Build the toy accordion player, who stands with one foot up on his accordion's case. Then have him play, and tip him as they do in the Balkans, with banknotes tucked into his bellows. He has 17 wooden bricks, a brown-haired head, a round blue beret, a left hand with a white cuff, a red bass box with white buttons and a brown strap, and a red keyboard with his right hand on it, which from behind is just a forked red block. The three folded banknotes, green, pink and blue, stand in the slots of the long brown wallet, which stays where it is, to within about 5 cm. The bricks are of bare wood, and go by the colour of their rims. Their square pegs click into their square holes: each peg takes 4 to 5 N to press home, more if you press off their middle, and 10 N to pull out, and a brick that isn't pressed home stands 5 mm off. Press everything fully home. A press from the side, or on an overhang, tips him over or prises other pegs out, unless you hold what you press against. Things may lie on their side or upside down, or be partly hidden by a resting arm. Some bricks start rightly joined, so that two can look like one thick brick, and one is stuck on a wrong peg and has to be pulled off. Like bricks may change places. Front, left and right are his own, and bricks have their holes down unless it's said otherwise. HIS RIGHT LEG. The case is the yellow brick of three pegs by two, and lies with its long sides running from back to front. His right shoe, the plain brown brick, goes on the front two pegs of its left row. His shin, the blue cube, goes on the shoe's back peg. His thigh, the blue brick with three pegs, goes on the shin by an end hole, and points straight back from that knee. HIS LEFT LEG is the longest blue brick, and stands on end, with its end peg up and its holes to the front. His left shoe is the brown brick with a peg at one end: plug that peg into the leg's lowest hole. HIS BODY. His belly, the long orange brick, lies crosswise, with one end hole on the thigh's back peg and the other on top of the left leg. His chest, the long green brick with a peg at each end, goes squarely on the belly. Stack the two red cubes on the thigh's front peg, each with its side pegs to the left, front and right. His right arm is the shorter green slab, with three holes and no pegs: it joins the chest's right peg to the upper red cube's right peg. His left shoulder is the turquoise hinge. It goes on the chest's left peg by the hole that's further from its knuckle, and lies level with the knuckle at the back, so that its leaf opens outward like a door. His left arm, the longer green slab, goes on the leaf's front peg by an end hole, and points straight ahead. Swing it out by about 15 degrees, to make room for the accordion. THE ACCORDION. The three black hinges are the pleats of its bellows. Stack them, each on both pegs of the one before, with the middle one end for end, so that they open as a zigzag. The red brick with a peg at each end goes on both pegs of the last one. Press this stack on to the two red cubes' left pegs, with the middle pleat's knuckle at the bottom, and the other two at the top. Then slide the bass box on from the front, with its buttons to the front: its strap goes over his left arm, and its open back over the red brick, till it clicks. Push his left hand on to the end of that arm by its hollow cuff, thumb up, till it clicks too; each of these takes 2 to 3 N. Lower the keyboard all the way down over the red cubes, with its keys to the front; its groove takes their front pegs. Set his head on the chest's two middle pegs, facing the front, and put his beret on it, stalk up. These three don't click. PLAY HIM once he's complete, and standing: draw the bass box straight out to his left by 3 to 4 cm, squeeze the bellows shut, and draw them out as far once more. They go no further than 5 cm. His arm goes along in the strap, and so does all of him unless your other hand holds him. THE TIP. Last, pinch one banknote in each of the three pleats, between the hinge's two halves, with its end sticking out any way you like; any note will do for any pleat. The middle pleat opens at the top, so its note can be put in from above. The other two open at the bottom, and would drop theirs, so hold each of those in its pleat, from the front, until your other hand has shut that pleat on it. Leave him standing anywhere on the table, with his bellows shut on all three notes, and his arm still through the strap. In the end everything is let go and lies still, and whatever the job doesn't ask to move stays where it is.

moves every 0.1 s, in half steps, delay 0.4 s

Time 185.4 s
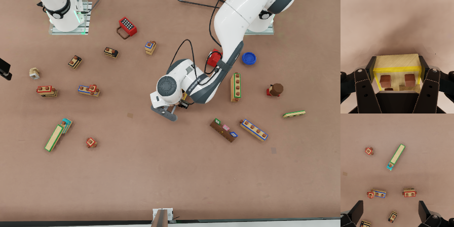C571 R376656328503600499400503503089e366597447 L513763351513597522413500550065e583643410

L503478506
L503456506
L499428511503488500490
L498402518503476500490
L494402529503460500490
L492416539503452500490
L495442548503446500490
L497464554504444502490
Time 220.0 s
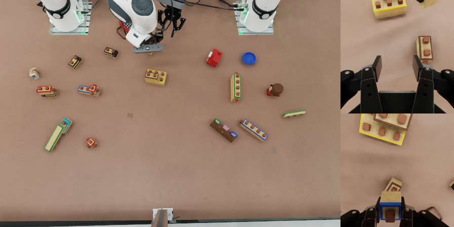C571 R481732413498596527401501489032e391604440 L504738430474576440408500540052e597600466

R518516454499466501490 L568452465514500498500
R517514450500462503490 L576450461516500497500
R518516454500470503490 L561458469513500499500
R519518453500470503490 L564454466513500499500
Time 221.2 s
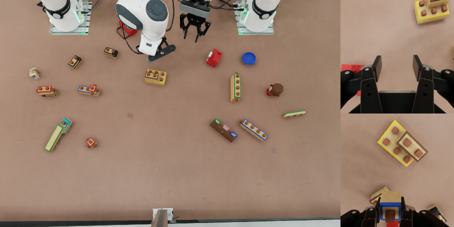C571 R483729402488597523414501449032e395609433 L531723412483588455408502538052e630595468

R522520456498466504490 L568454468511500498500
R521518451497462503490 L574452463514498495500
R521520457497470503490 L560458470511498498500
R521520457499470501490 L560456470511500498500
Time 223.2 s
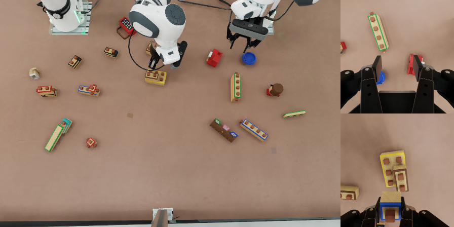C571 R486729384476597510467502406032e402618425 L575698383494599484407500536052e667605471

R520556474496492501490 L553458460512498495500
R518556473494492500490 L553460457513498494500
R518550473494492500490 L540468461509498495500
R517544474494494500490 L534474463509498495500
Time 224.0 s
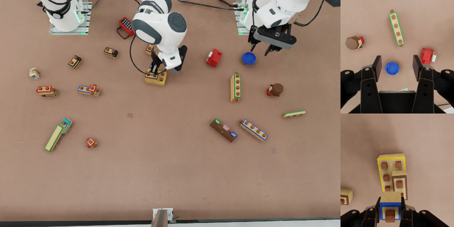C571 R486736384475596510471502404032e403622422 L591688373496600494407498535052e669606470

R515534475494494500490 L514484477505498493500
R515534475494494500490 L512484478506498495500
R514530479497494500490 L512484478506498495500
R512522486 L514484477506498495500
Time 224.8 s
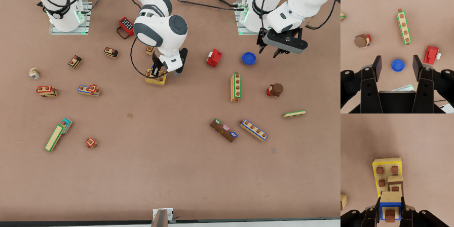C571 R488740381475597507473500404032e405624421 L597685369498600498406499535052e667605469

L498492489
L498492489
R496498501 L498492489
R496500501 L498490489
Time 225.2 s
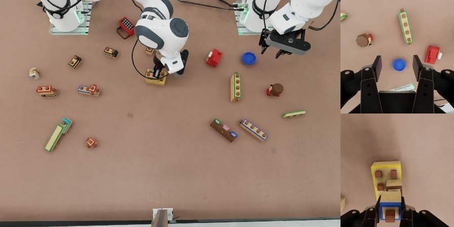C571 R489741380476597507474501404032e406625420 L598685369498600499406499535052e666605469

R496500501 L498492489
R497500503 L496494490
R497500503 L499498493
R497500503 L499498496
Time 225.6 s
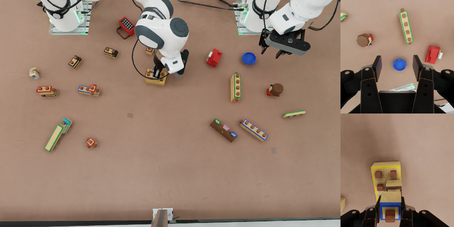C571 R489741380476597507474501404032e406625420 L598684368499600499406499535052e666604468

R496500501
R496500501
R496500501
R496498501
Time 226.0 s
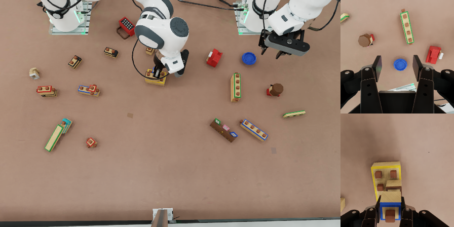C571 R489741380476597507474501403032e406625420 L598684367500600499406501535052e664604467

R496498501
R497498503
R497498503
R497498503
R496498501
R496498501
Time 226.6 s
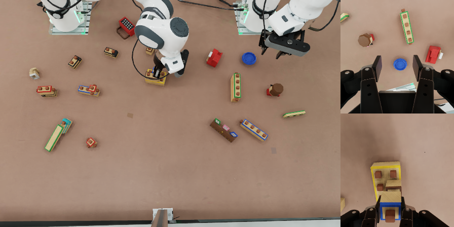C571 R489741380476597507474500404032e406625420 L597684367500600500406500535052e664603467

R496498501
R496498501
R496498501
R496498501
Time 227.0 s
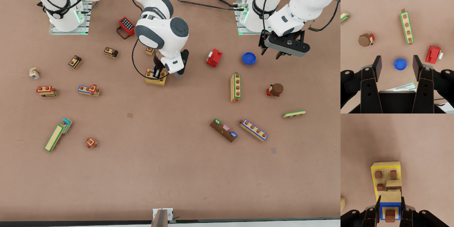C571 R489741380475597507474500403032e406625420 L597684367500600500406500535052e664603467

R494502500499496501490
R492506497500492500490
R489506497500490500490
R490508498500490500490
R492510500500492500490
R493510501
R494510503
R497510503
R499510501
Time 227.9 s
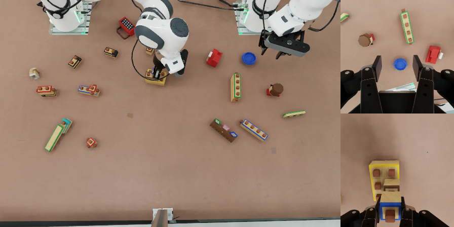C571 R488741379474596506479500402032e406625420 L597684367500600500406500535052e664603467

R500508503
R500508503
R500508503
R500508503
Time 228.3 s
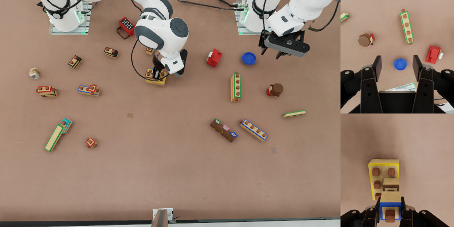C571 R487742379474596506480500402032e406625420 L597684367500600500406500535052e664603467

R500508503
R501508501
R501506501
R501504499
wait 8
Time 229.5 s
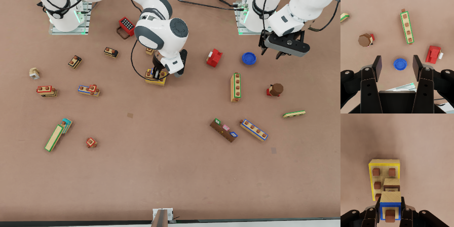C571 R487742380474596505480500402032e406625420 L597684367500600500406500535052e664603467

hold
hold
hold
R500502503
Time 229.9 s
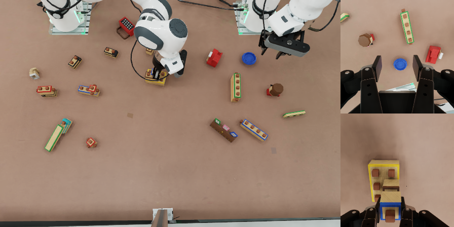C571 R487743379475597505480500402032e406625420 L597684367500600500406500535052e664603467

R500504503
R500508503
R500512503
R500516503
R500520503
R500522503
R500524503
R501532504
R500540506
R498546507503502500490
R497554508
R498562510
R497570511
R497570511
R497570511
R498558510
R498546507
R500536506
R500526503500502500490
R500526503
R500526503
R500526503
R500526503
R500526503
R500526503
R500526503
R500526503
R500514503
R500504500
R501498501
R500492503500502497490
R500494503
R500494503
R498496504
R497496506
R497496506
R497496506
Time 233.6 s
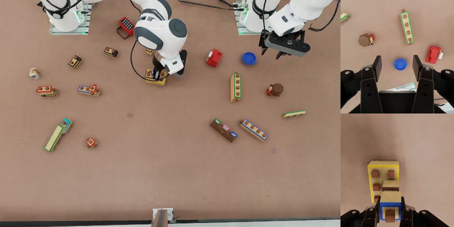C571 R488743379475597505480500402032e405625420 L597683367500600500406500535052e664603467

R497496506
R497496506
R497496506
R497496506
R498496504
R501496504
R501498504
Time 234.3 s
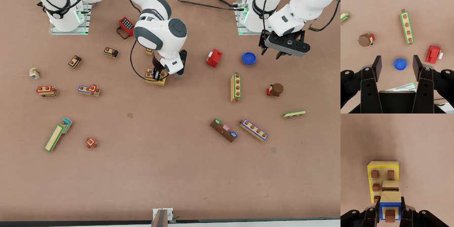C571 R487743379476597505480500402032e405625420 L597683367500600500406500535052e664603467

R501498504
R503498503
R503498503
R503498503
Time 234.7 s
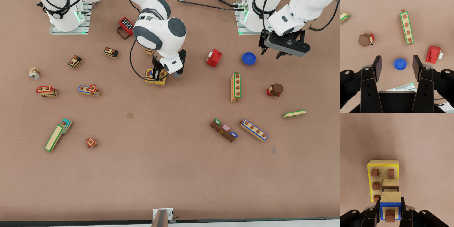C571 R487743379475597504480499402032e405624420 L597684367500600500406500535052e664603467

R503498503
R503498503
R503498503
R503498503
R503498503
R503500503
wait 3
R503504500
R503508500
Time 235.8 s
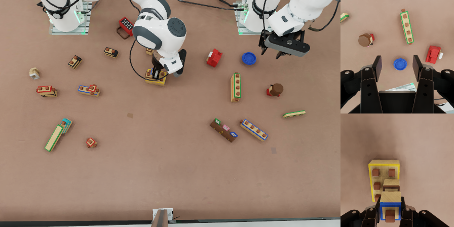C571 R487742380476597505480500402032e405624420 L597684367500600500406500535052e664603467

R503512500
R501516501
R501520501
R500522500
R501522499
R501522499
R501528499
R500532500
R500538500501502501490
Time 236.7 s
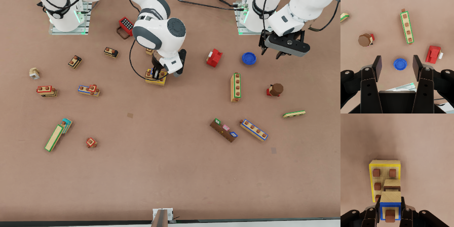C571 R487743380476597505480500402032e405624420 L597684367500600500406500535052e664603467

R500542503
R500550503
R498556504503502503490
R498552504
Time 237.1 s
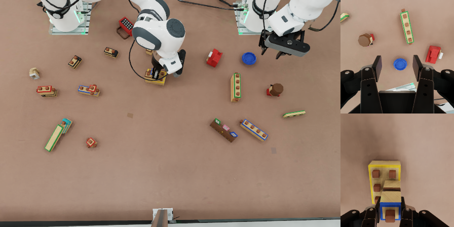C571 R487744380476597505480501402032e405624420 L597684367500600500406500535052e664603467

R498548504
R500536503
R500524500
R503514497500500503490
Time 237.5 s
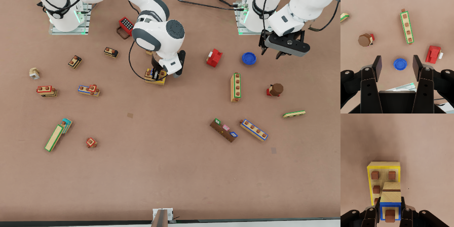C571 R487746380477597506480501402032e405625420 L597684367500600500406500535052e664603467

R503504494
R503504494
R503504494
R503504494
R503504494
R503504494
R503504494
R504504496
R504504496
R504504496
R504504496
R504504496
R504504496
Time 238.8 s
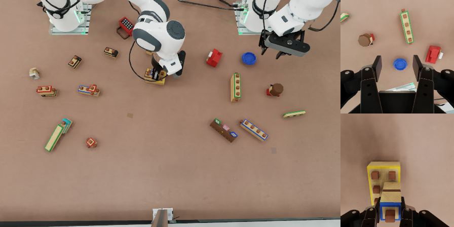C571 R487746380476597506480501402032e405625420 L597684367500600500406500535052e664603467

R503504497
R503504497
R500504497
R500504497
